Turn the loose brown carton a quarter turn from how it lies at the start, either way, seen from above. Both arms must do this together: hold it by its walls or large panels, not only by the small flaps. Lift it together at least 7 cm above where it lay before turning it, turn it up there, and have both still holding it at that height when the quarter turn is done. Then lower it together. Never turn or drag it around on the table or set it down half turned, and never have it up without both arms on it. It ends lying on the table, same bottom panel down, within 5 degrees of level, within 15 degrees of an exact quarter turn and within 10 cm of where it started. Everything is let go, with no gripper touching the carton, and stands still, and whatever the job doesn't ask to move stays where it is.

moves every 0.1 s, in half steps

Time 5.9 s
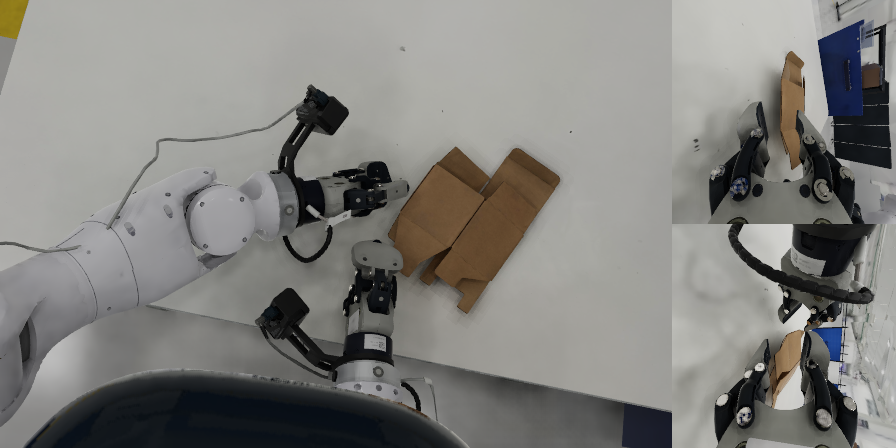C578 R513751293506530595528408527040e555704176 L525752314590538522544418463034e422679257

R502506500 L527516505
R502510502 L536518505
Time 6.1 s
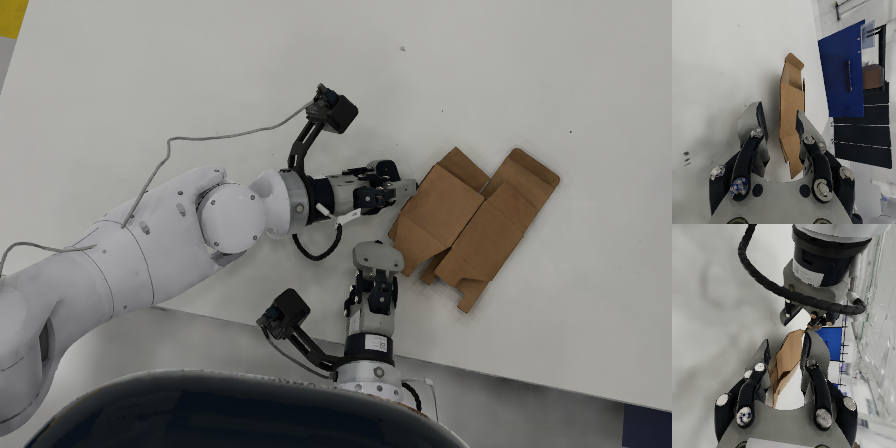C578 R513751293506530595528408527040e555704176 L528753314590538522544418463034e427680257

R503512504 L536520507
R503512504e511502516 L534512508
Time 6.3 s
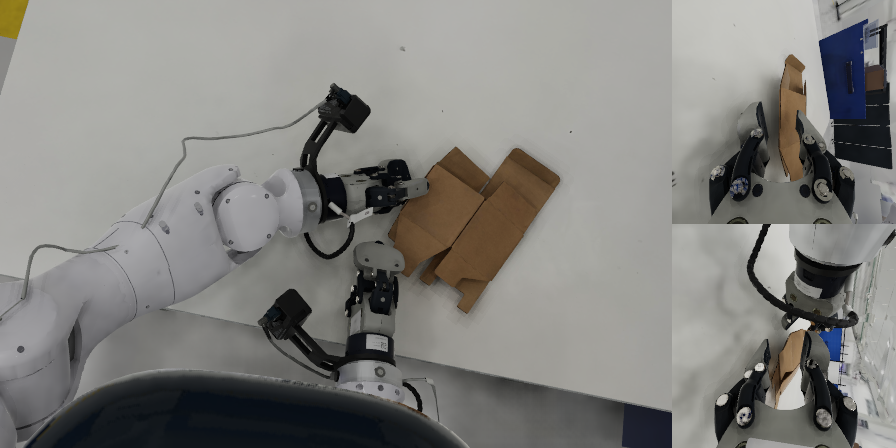C578 R513753293506530595528408527040e556704177 L532755315590538522544418463034e433681256

R503512504e512502518 L530508507
R501510504 L517506505
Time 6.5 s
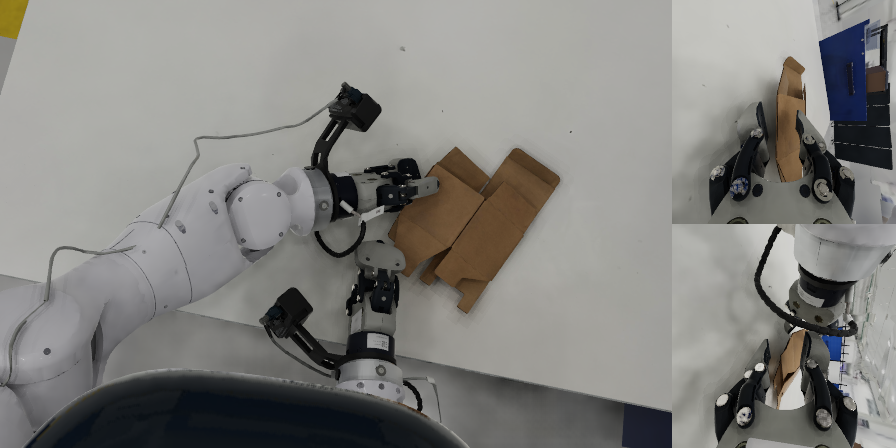C578 R513754294506530595528408527040e557704179 L535755316590538522544418463034e437681256

R503510504 L511504502
R505508503 L502502502500500500477
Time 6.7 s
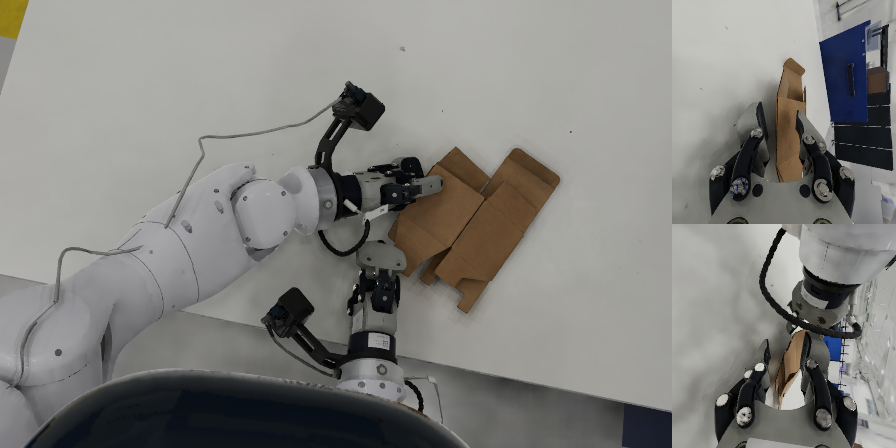C578 R514755294506530595528408527040e557704179 L535755316590538522544418463030e439681255

R505506503 L502498500500500498477
R509504506 L500494498500500500473
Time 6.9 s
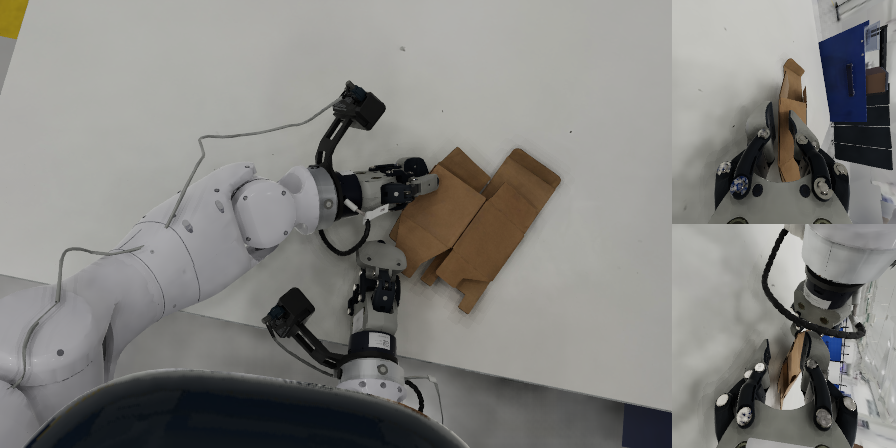C578 R514755294506530595528408527040e557704179 L535755316590538522544418463012e438681255

R516504509 L500490498500500500485
R532502520 L498492500500500500491
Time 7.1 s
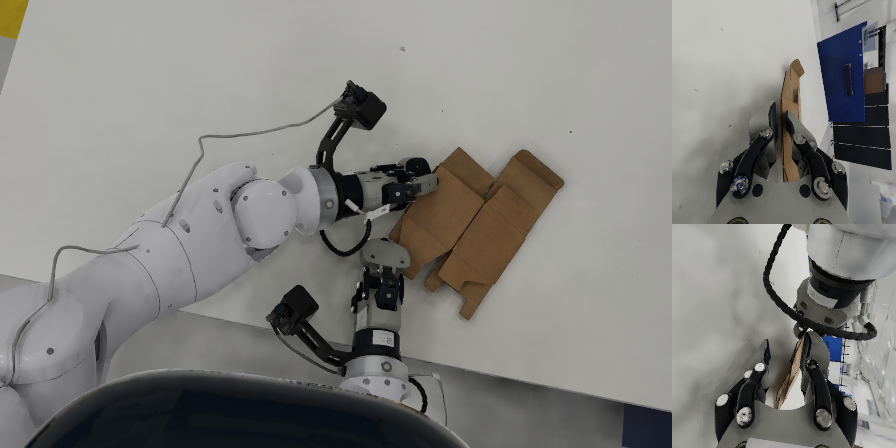C578 R516756295505530595528408527040e558704180 L536754316590537522543418463007e437681256

R546504530 L498498500500500500493
R556502536 L498500500500500500493
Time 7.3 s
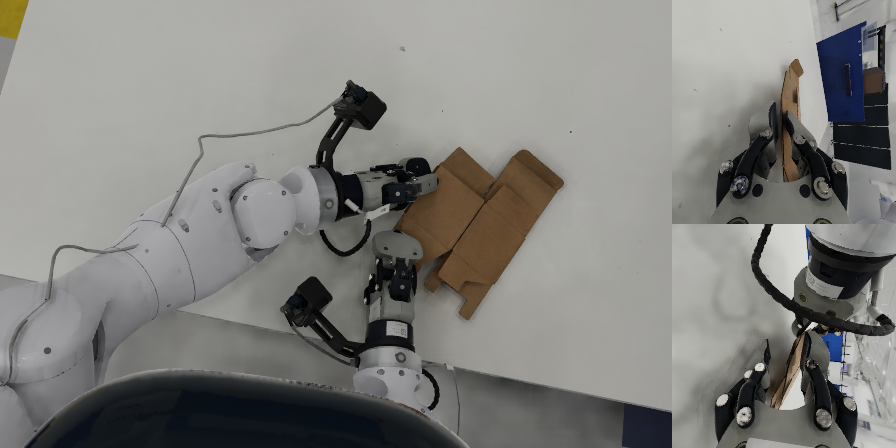C578 R520756298505530595528408527040e560704181 L536754316590537522543418463007e437681256

R558502536 L498502500500500500493
R544500526500502498488
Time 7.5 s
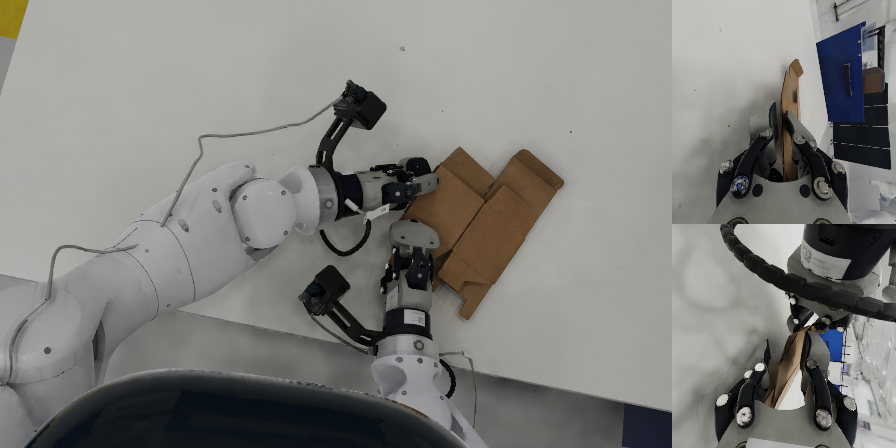C578 R525756301506530595528408527038e562704183 L536754316590537522543418463007e437681256

R532498518500502498488
R514500510500500500464
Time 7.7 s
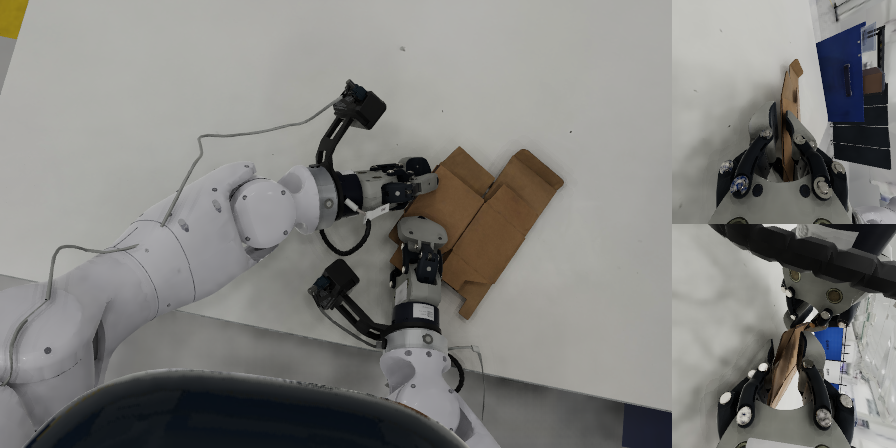C578 R527756303506530595528408527024e562704183 L536754316590537522543418463007e437681256

R509500506500500500470
R507498505500500500483
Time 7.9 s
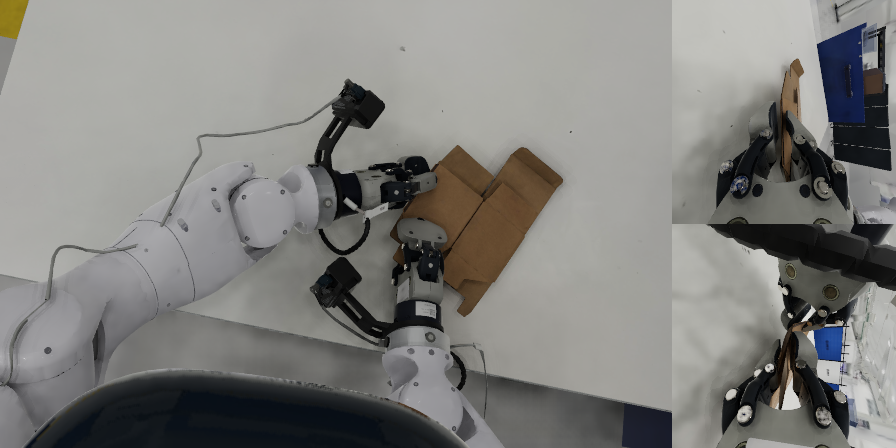C578 R528756303506529595528408527012e563704183 L535754316590537523544418463007e437681256

R507502503500500498489
R506502501500500498490
